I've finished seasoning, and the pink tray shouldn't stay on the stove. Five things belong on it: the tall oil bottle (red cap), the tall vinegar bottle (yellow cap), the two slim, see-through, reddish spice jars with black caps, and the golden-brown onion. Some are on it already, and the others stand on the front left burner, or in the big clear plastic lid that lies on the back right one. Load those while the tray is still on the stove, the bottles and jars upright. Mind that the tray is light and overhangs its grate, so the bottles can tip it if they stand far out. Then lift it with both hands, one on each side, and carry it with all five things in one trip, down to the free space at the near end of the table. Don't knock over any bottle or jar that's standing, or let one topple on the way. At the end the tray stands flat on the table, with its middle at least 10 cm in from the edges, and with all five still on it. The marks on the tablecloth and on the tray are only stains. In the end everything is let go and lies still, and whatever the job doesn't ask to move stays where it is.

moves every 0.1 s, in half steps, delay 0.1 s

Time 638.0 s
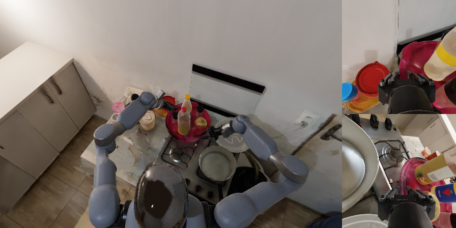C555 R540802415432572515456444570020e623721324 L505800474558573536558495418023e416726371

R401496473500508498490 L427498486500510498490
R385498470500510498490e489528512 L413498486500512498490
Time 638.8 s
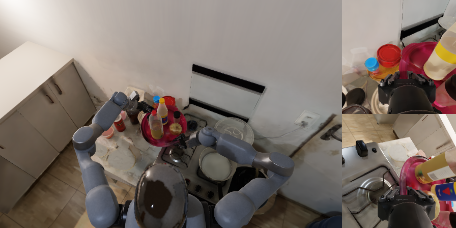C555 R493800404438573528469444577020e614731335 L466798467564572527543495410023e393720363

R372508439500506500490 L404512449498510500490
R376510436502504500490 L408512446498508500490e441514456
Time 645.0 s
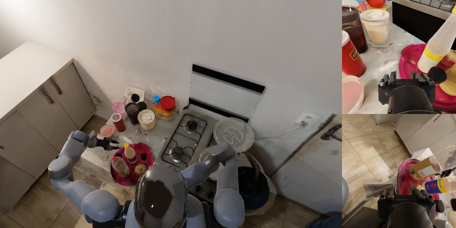C555 R444842355440572535477442579042e566749360 L402841423568570520533495406043e368738334

R501504490
R499502494
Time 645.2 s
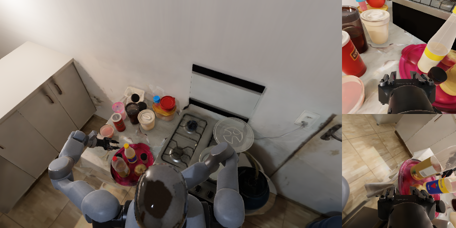C555 R445842354440572535477443579042e565749360 L402841423568570520533495406043e368738334

R499502496
hold
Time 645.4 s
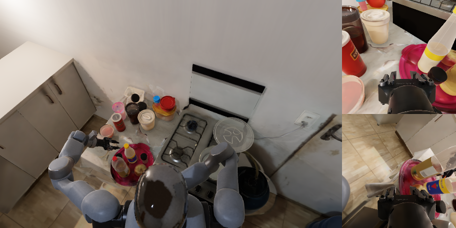C555 R445842354440572534477443579042e565749360 L402841423568570520533495406043e368738334

hold
hold
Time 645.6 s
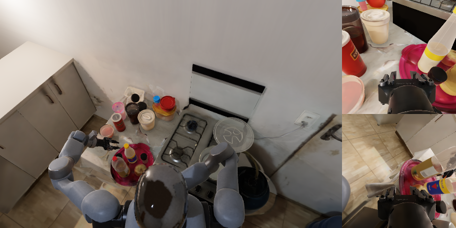C555 R445842353440572534476443579042e565749360 L402841423568570520533495406043e368738334

hold
hold
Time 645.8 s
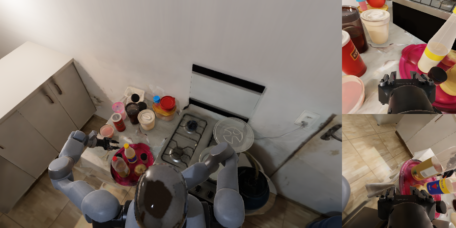C555 R445842353440572534476443579042e565749360 L402841423568570520533495406043e368738334

hold
hold
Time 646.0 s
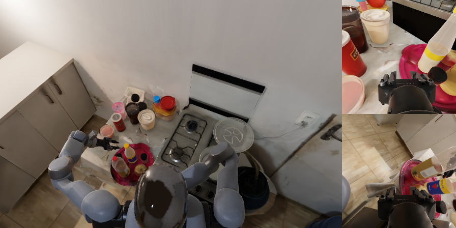C555 R445842353440572534476443579042e565749360 L402841423568570520533495406043e368738334

hold
hold
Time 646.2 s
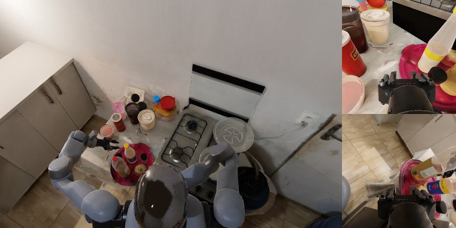C555 R445842353440572534476443579042e565749360 L402841423568570520533495406043e368738334

hold
hold
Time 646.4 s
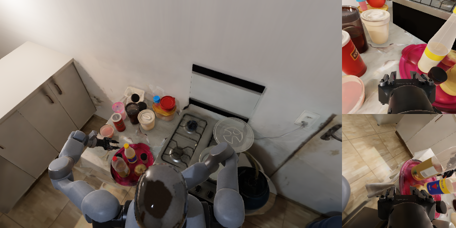C555 R445842353440572534476443579042e565749360 L402841423568570520533495406043e368738334

hold
hold
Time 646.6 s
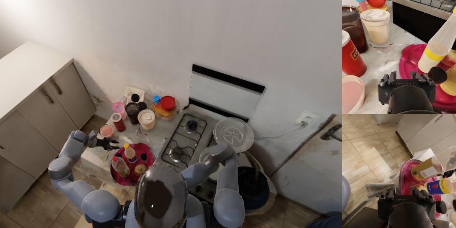C555 R445842353440572534476443579042e565749360 L402841423568570520533495406043e368738334

done
